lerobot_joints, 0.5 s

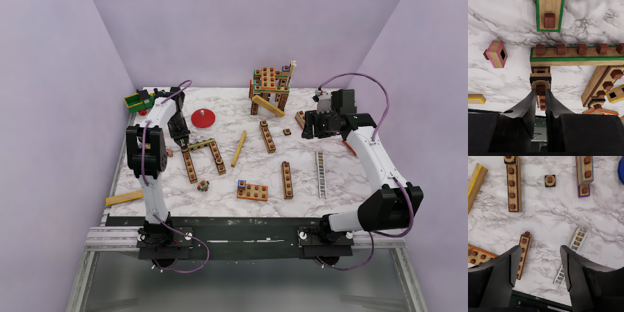R joints 5 79 75 -46 -10 -4, 345 -250 210, 59 21 -78, 24 -97 -9, 61. L joints -5 119 99 -68 0 -23, 370 261 78, 2 -1 -100, 31 -95 1, 12. Camera -161 69 939, 48 -3 -87, -1 -100 2
{"right_j1.pos": 4.6, "right_j2.pos": 79.5, "right_j3.pos": 74.6, "right_j4.pos": -46.3, "right_j5.pos": -10.0, "right_j6.pos": -4.1, "right_grip.pos": 70, "left_j1.pos": -5.2, "left_j2.pos": 119.3, "left_j3.pos": 98.9, "left_j4.pos": -68.3, "left_j5.pos": 0.3, "left_j6.pos": -22.6, "left_grip.pos": 14}

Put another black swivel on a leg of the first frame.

{"right_j1.pos": 4.6, "right_j2.pos": 79.5, "right_j3.pos": 74.6, "right_j4.pos": -46.3, "right_j5.pos": -10.0, "right_j6.pos": -4.1, "right_grip.pos": 70, "left_j1.pos": -5.3, "left_j2.pos": 119.3, "left_j3.pos": 100.9, "left_j4.pos": -70.0, "left_j5.pos": 0.2, "left_j6.pos": -22.4, "left_grip.pos": 0}
